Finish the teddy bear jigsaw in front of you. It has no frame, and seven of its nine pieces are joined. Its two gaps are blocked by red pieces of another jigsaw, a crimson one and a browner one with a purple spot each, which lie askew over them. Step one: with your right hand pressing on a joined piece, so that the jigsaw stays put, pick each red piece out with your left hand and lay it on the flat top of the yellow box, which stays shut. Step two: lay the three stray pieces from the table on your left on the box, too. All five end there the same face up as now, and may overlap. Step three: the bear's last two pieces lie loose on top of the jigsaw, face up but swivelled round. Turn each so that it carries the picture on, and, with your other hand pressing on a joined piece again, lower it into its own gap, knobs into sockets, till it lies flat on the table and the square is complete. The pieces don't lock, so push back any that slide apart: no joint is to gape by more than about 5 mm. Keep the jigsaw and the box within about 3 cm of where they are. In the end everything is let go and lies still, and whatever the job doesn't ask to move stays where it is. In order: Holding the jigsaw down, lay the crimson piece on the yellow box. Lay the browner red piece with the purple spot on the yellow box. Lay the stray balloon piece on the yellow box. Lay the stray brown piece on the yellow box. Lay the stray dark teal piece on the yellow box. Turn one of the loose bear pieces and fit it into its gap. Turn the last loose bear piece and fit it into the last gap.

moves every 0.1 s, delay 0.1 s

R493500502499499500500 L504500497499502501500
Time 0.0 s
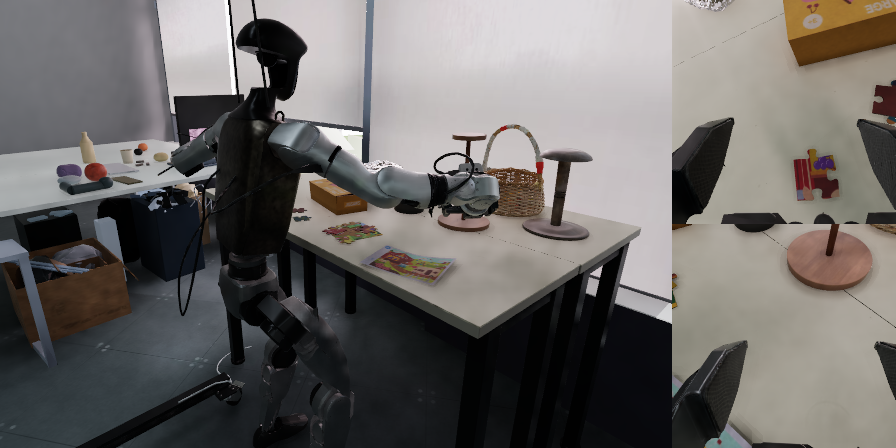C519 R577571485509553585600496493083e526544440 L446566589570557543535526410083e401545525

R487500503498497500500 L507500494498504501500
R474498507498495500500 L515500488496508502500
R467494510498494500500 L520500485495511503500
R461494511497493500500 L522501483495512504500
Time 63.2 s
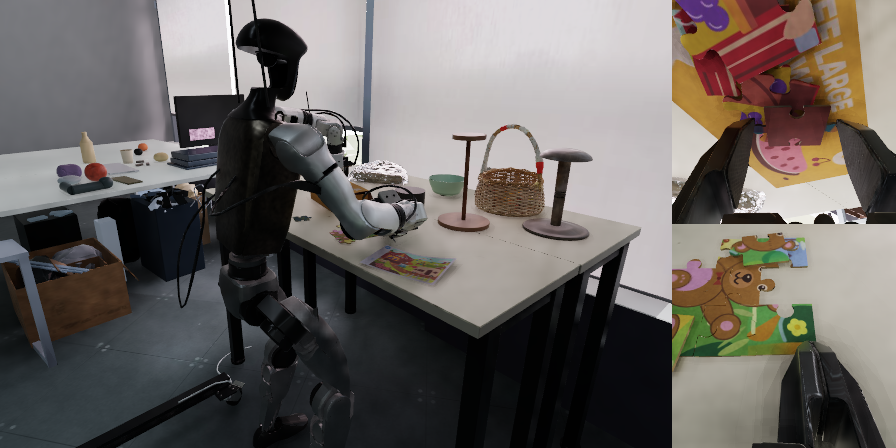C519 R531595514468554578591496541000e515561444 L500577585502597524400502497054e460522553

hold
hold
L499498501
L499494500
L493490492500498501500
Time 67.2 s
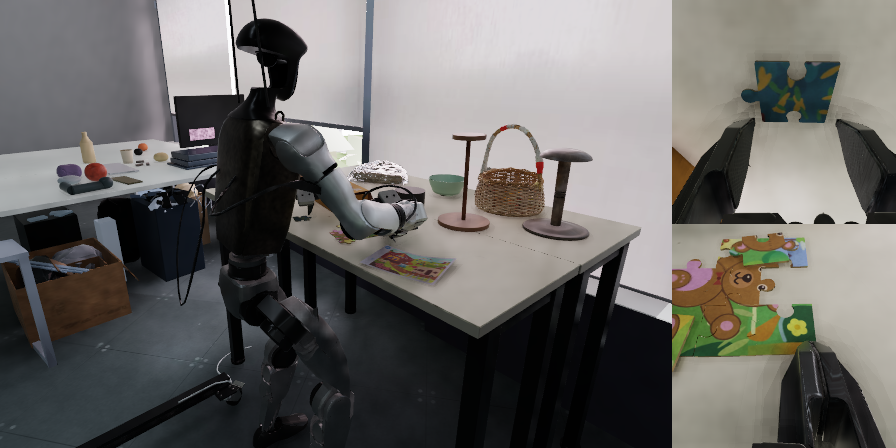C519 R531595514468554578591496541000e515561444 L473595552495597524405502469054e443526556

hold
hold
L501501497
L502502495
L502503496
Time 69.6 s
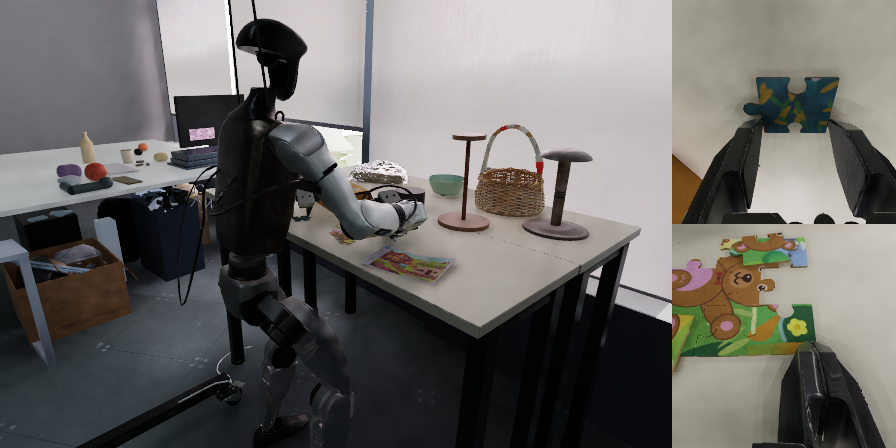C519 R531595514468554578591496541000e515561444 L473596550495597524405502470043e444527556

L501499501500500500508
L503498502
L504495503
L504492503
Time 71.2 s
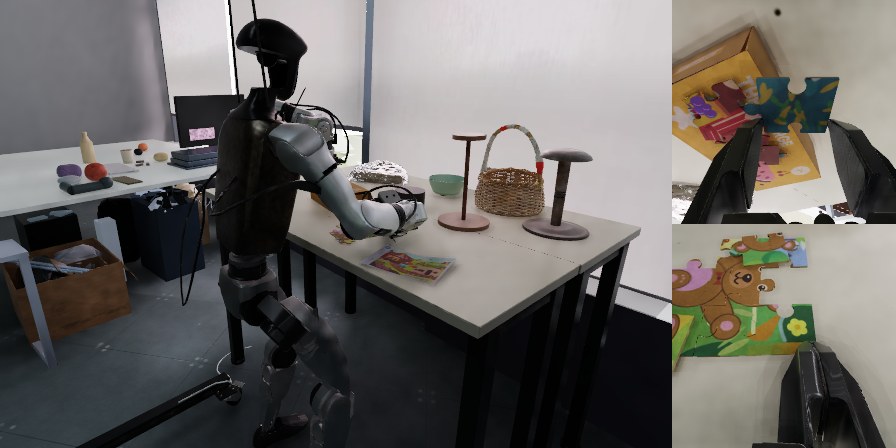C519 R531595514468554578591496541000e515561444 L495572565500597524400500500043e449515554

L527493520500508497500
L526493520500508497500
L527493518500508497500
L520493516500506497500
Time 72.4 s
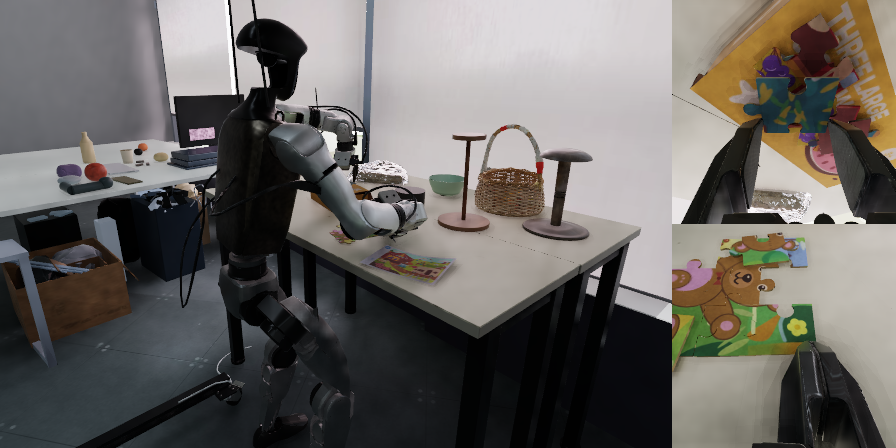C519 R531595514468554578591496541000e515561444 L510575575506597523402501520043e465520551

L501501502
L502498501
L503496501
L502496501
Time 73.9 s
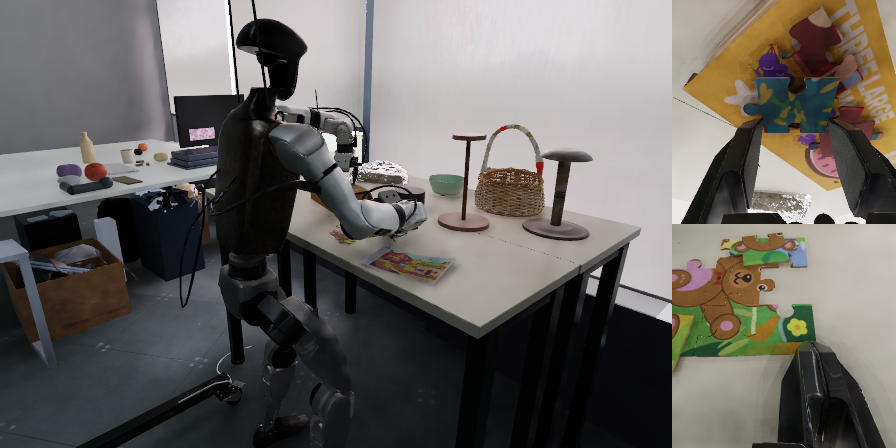C519 R531595514468554578591496541000e515561444 L510576576506597523402501519043e466521551

L502497500
L502497500
L502497500
L502497500
L502497500
L502497500
L502497500
L501498500
hold
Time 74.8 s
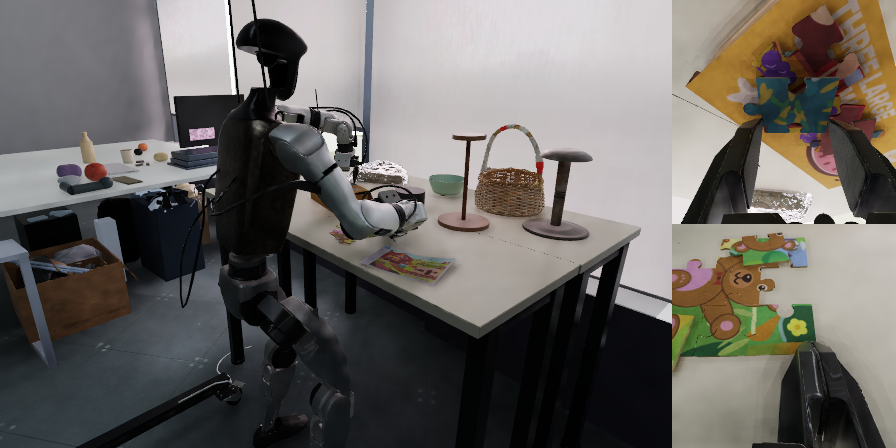C519 R531595514468554578591496541000e515561444 L510575576507597523402502519043e466521550

hold
L500503500
L501507500
L500506500500499500514
L499505501500499501512
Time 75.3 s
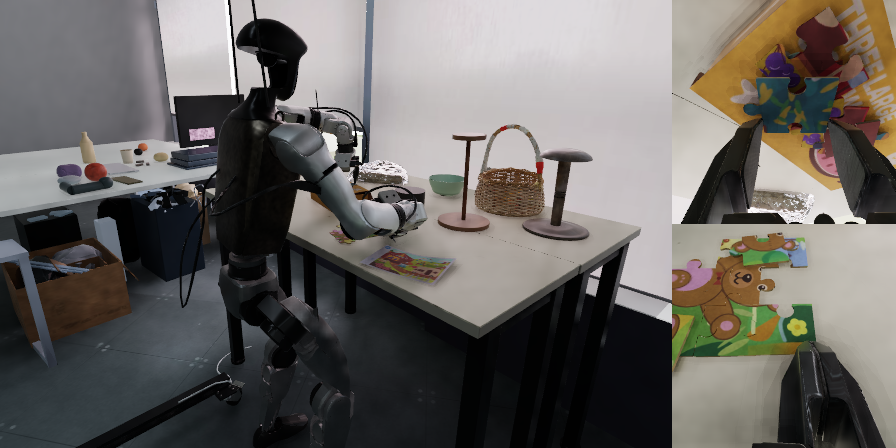C519 R531595514468554578591496541000e515561444 L511576576507597523402503520048e466521550

L498503501500499501506
L498503501
L498503500
L498503500
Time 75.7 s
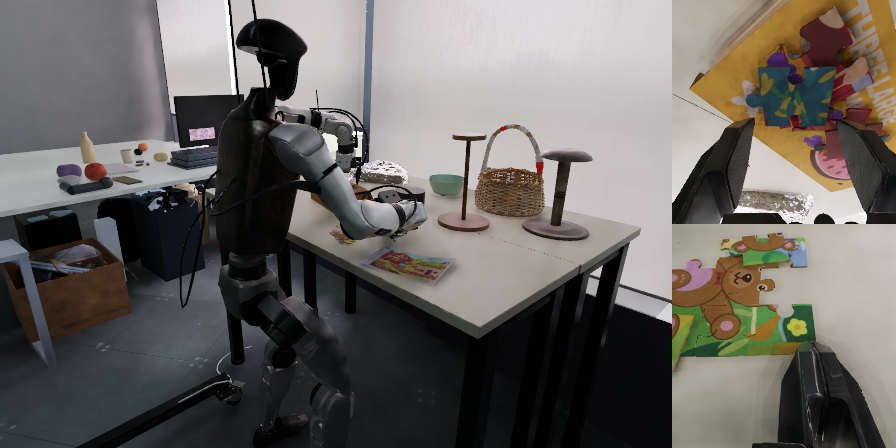C519 R531595514468554578591496541000e515561444 L511576576507597523402503519055e466521550

L498502500
L497501500
L498498499500502501500
L498494497500505500500
L499492493499512501491
L500492488499518501491
L501496485498523501500
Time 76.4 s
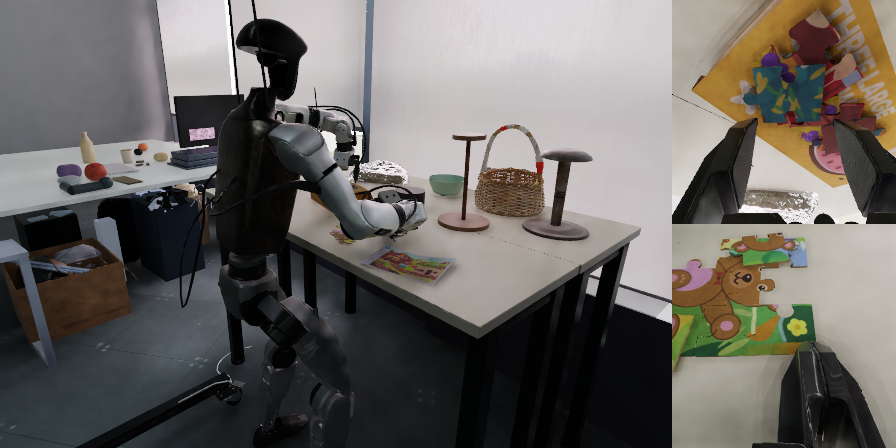C519 R531595514468554578591496541000e515561444 L510574574509597521404502530047e465520551

L500498485498524501500
L500500485498524502500
L499500486499524502500
L499500486499523502500
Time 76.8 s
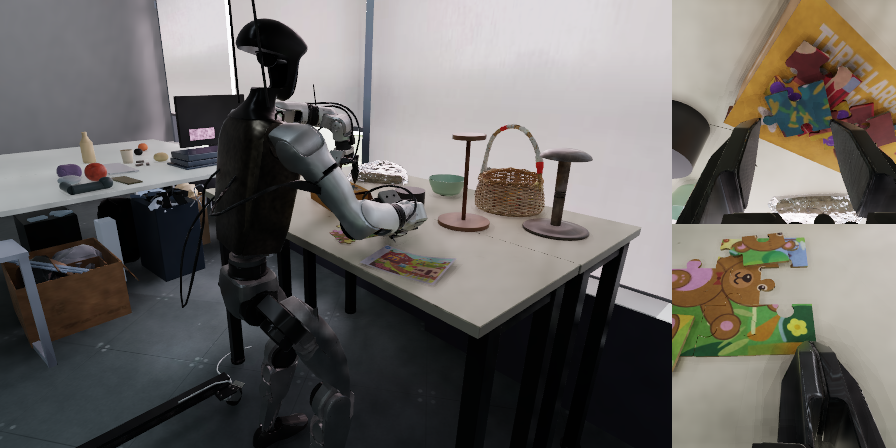C519 R531595514468554578591496541000e515561444 L510573569514598516417503555046e464518551

L499501486499524502500
L499501486499524503500
L499500486499524503500
L499499486499523502500
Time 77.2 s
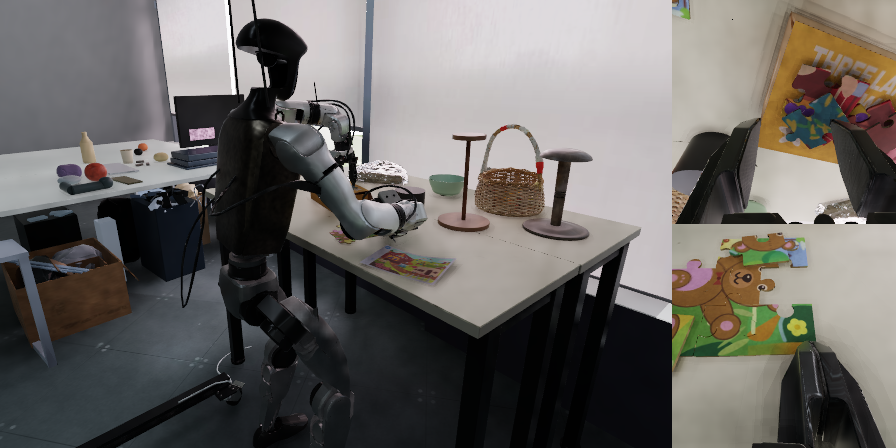C519 R531595514468554578591496541000e515561444 L510573564515598510436502577046e466517550

L499500487499523502500
L500501486499524503500
L499500486500524503500
L498499488501523503500
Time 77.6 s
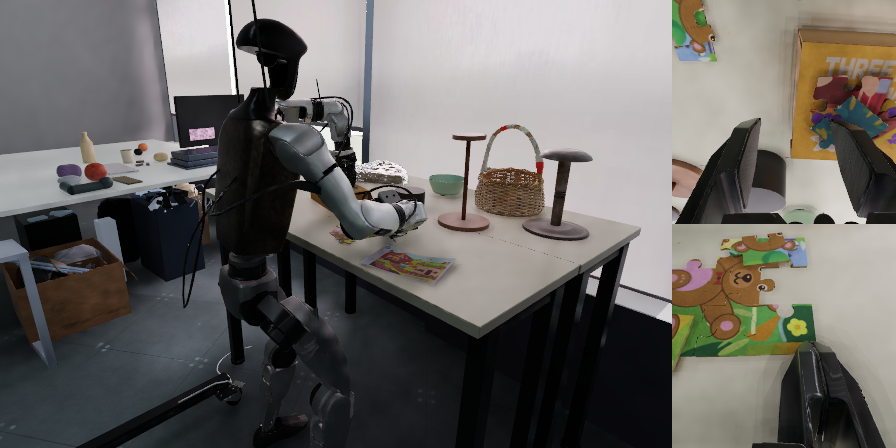C519 R531595514468554578591496541000e515561444 L511573559515599503460503591046e468517549

L499500487501523503500
L500500487501524503500
L500500487501524503500
L499500488502524503500
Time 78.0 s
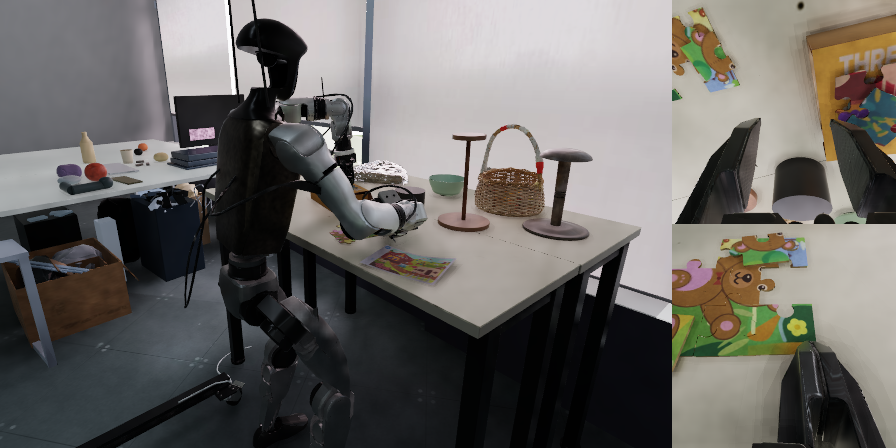C519 R531595514468554578591496541000e515561444 L511573554513599498486504599046e469515548

L499501488502524503500
L499506488502524503500
L500509488503524503500
L500514487503524503500
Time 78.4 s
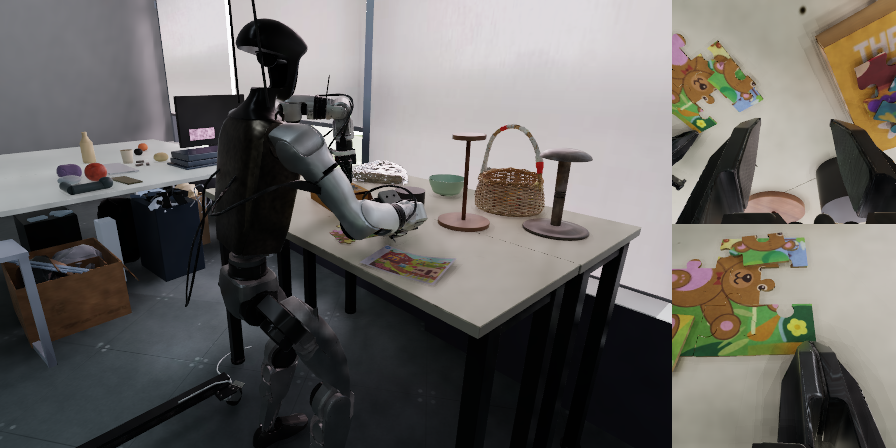C519 R531595514468554578591496541000e515561444 L510574549509600496515503599046e470513547

L501517488503524503500e507496494
L501519488502524503500e508497493
L500521488502524503500
L499522488502524503500
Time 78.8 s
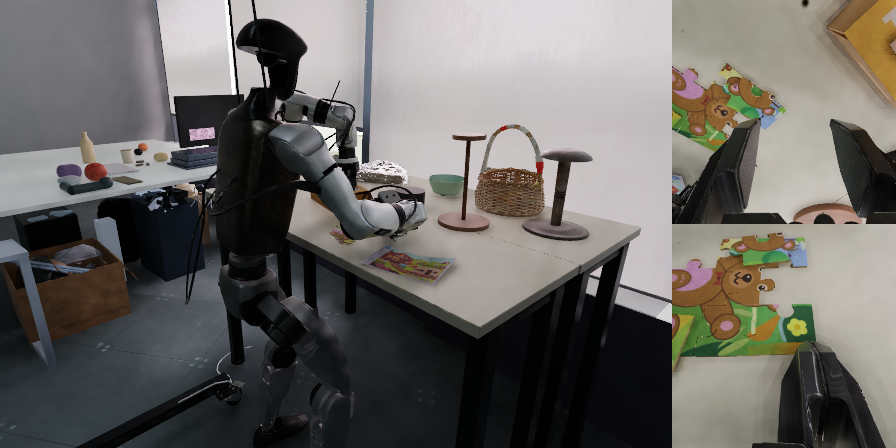C519 R531595514468554578591496541000e515561444 L511580544505600496542502591046e473513545

L500521488502524502500
L500521488502523502500
L500519489502521502500e510499491
L500515492502516501500e510496490
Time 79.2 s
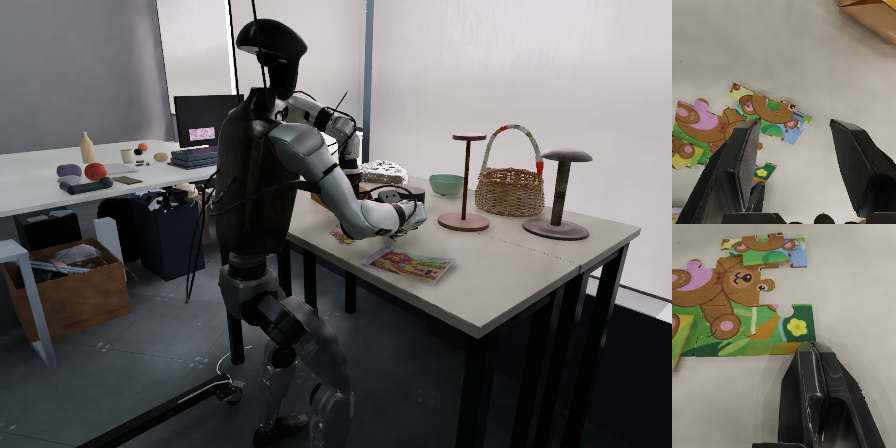C519 R531595514468554578591496541000e515561444 L511586539502600497565501576046e475514543

L499512494502513501500
L497512495501510501500
L499510495501510501500
L499509497502509501500
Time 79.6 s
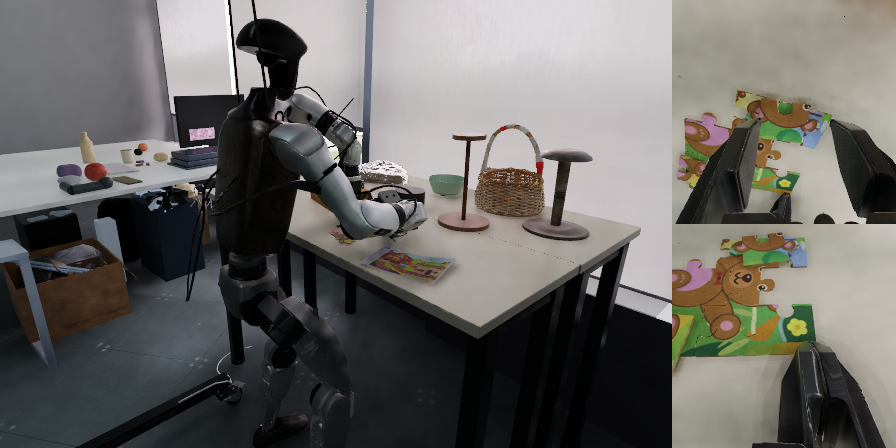C519 R531595514468554578591496541000e515561444 L511589537501600497574501567046e478514540

L499509497502509501500e508497490
L499509497501508501500e508496489
L499508497501506501500
L498506501501503501500
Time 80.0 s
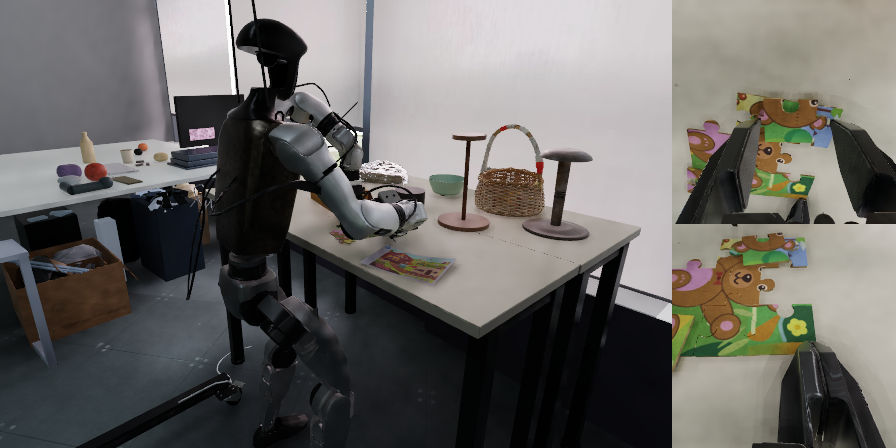C519 R531595514468554578591496541000e515561444 L511592535499600498581502558046e480513538

L500503502
L500501503
L500501503
L501501502
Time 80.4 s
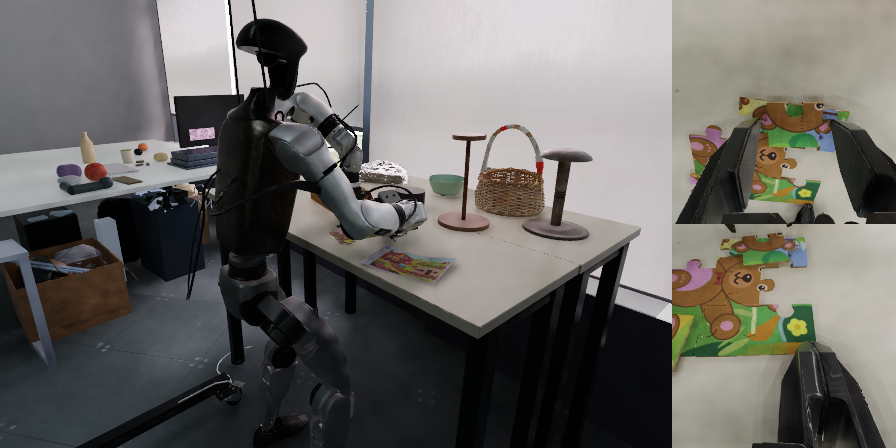C519 R531595514468554578591496541000e515561444 L511592535499600498582502558046e480513537

L500501502
L500501503
L500501502
L500501502
L500501503
L500501503
L500501502
L500501503
L500501502
L500501503
L500501503
L500501502
L500501503
L500501503
L500501502
L500501502
L500501503
L500501503
L500501502
L500501502
L499502503
L498504504500500501500
L498505504
L499506504
L500506503e505499494
L499506503e505499493
L499505502
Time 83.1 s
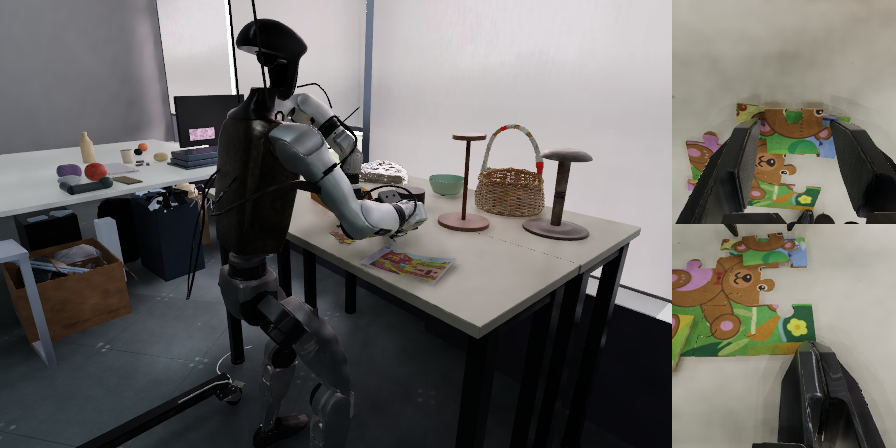C519 R531595514468554578591496541000e515561444 L511594534498600498582503557046e481514537

L499504504
L500504503
L500504503
L500505503
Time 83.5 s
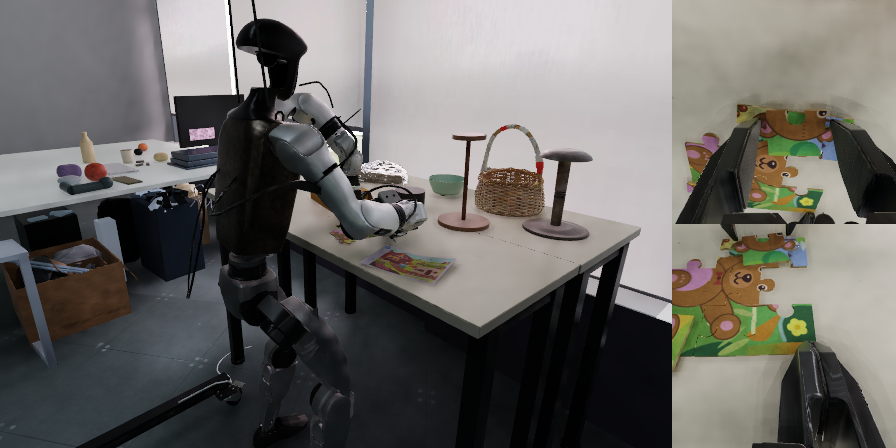C519 R531595514468554578591496541000e515561444 L511595535499600498582502557046e482514536

L499505503
L499505503
L499505503
L499506503
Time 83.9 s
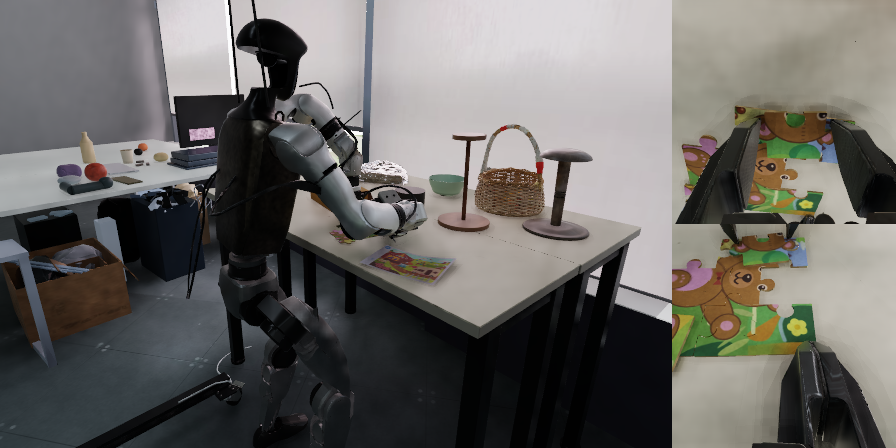C519 R531595514468554578591496541000e515561444 L511595535499600498582502557046e482514536

L499506503
L500500500500500500500
hold
hold
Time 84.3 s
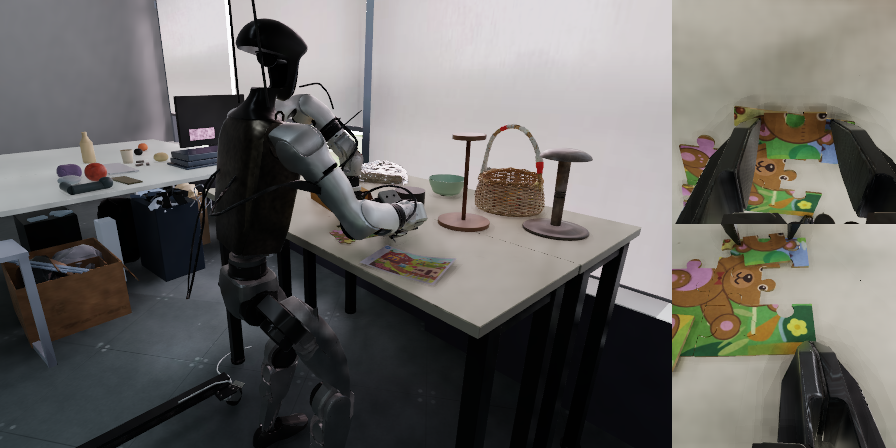C519 R531595514468554578591496541000e515561444 L511595535499600498582502557046e482515536

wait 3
L500501501
L499502501500500500495
L499501501500500500495
L499501501500500500495
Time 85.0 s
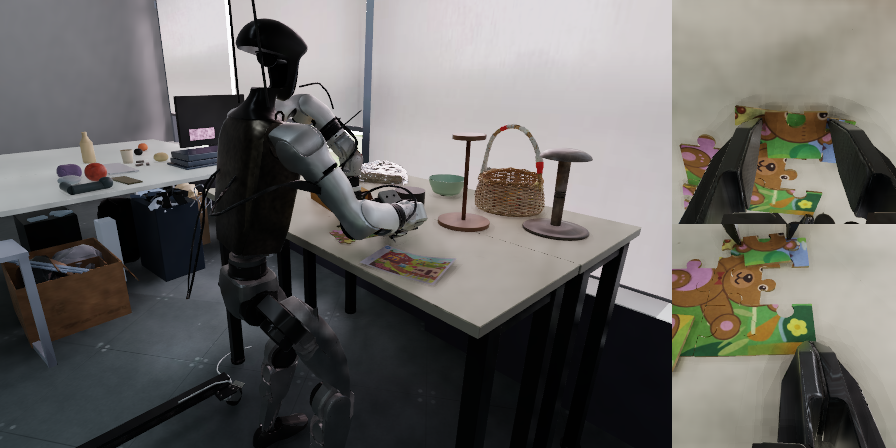C519 R531595514468554578591496541000e515561444 L511595535499600498582502557042e482514536

L499502501500500500495
L499501501501500500495
L499501501501500500495
L499501501501500501495
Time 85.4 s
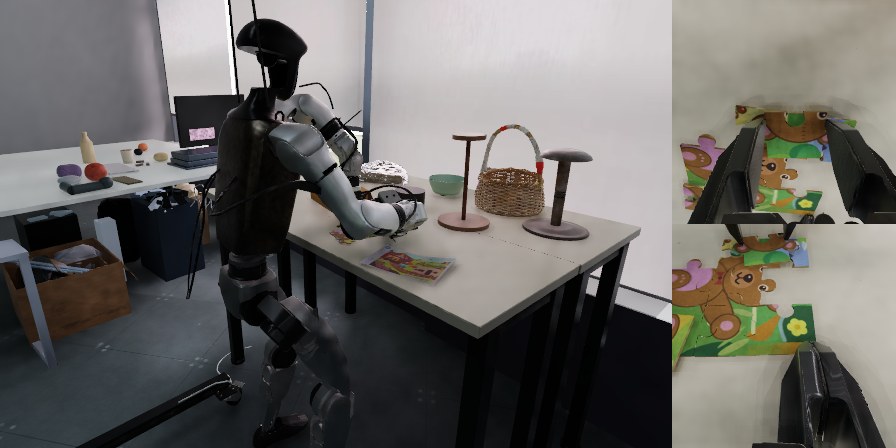C519 R531595514468554578591496541000e515561444 L511595535499600498582502557039e482514536

L500501501500500501495
L501500502500500500508
L502499502
L502497502
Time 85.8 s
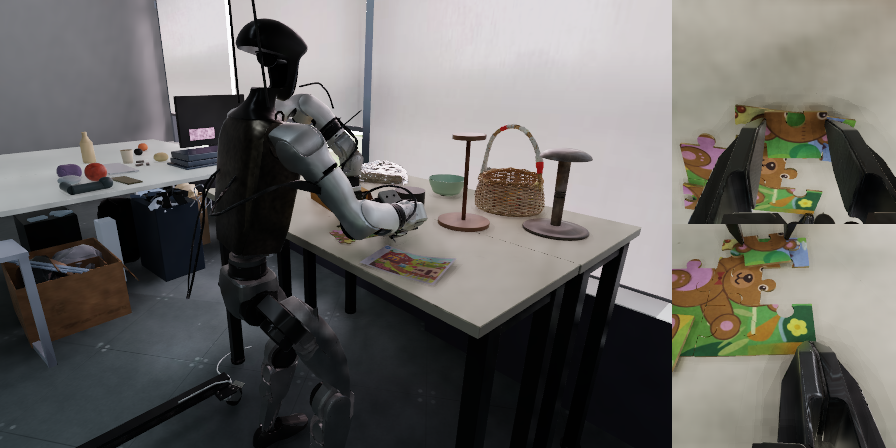C519 R531595514468554578591496541000e515561444 L511595535499600497582502557039e482514536

L503494503
L503490503501498500500
L503488502501497500500
L502484500501490500500
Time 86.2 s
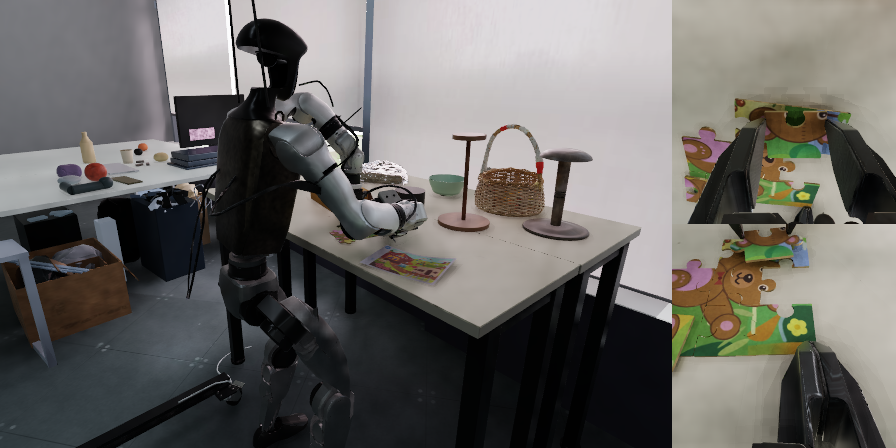C519 R531595514468554578591496541000e515561444 L512592535499600498582502558039e482513535

L502481496500484500500
L502487494500479500500
L502494493499477501500
L504498494500476501500
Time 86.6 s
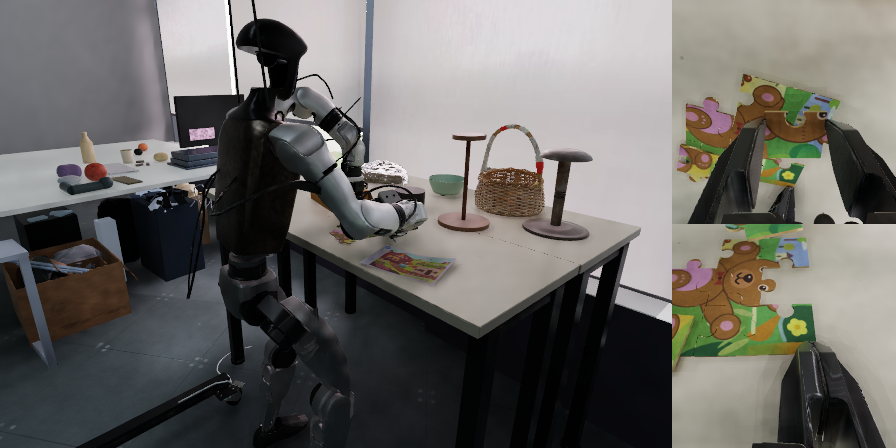C519 R531595514468554578591496541000e515561444 L513588533499600498568502574039e482510534

L504499493500476500500
L503500493500476500500
L503500493499475501500
L503501493499475501500
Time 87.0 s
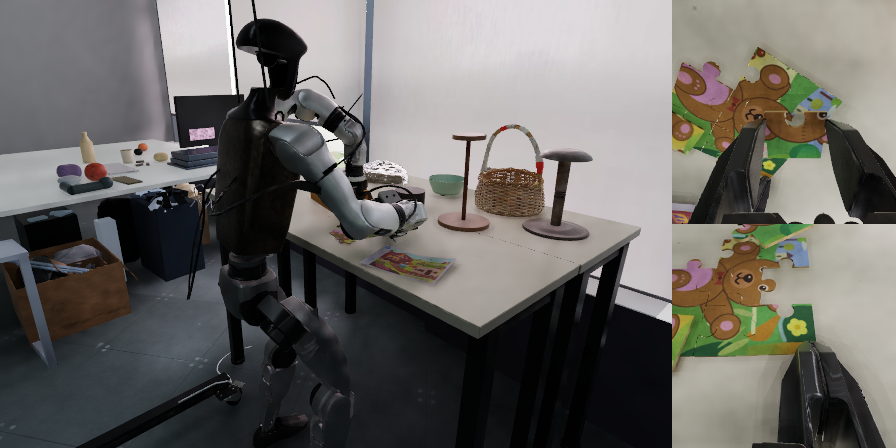C519 R531595514468554578591496541000e515561444 L514588531500600498544502590039e483512532

L504500493499475500500
L503500492499476500500
L503500491499476501500
L503500491498476501500
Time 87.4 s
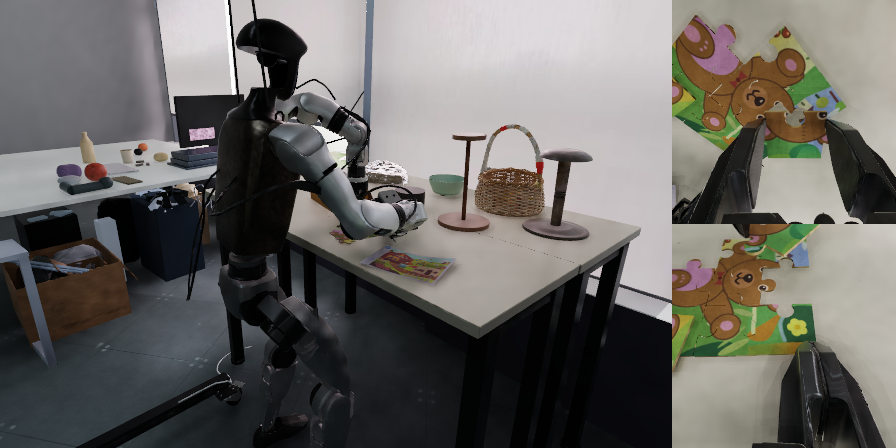C519 R531595514468554578591496541000e515561444 L516588529500600499517501599039e484514531

L504500491498476500500
L504500491498476500500
L503501491499475501500
L504502491499475501500e499507505
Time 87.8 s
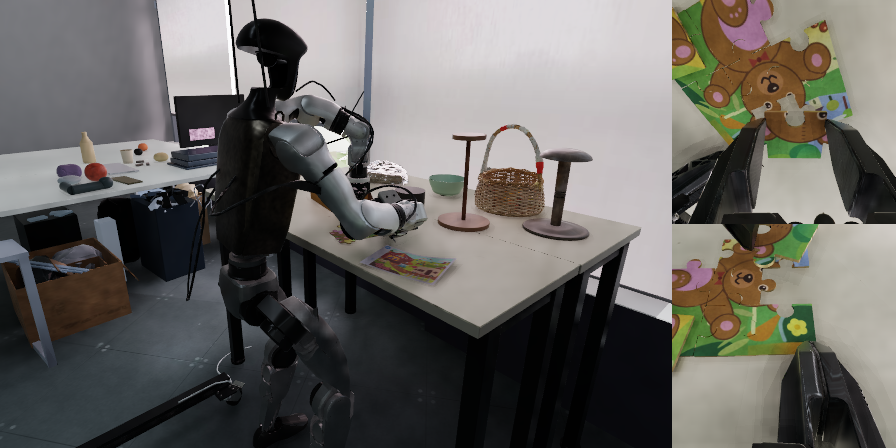C519 R531595514468554578591496541000e515561444 L517587527501600499489501599039e485515531

L504504491499475500500e498508506
L504507491498480499500
L504508492498486499500
L502509494498490500500
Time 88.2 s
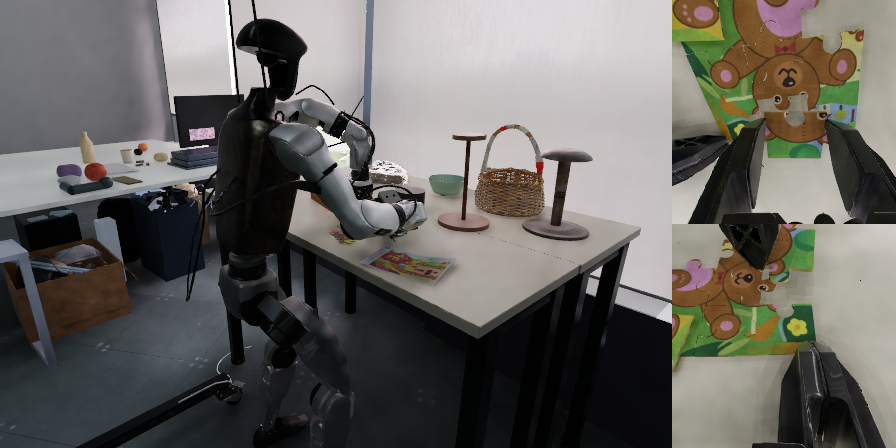C519 R531595514468554578591496541000e515561444 L518590525501600499465501594039e484517532

L502509496499492500500
L502508497499493500500
L501508498499494500500
L501508498499496500500
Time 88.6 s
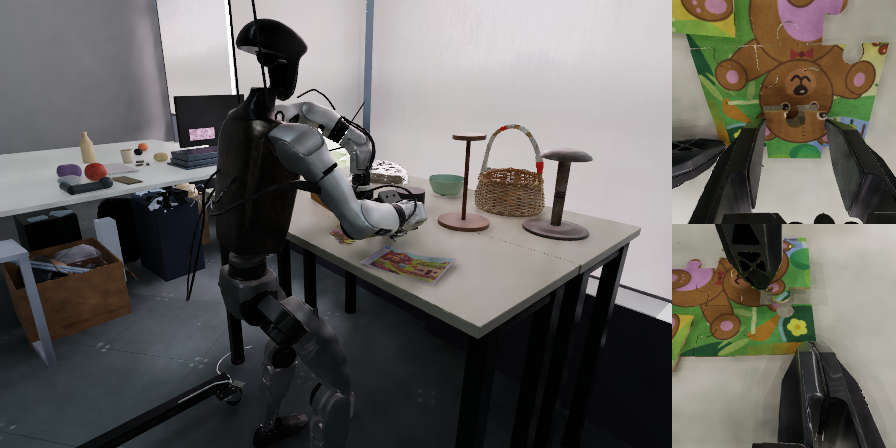C519 R531595514468554578591496541000e515561444 L518592524501600498458502590039e485519532

L501506499
L501504499
hold
hold
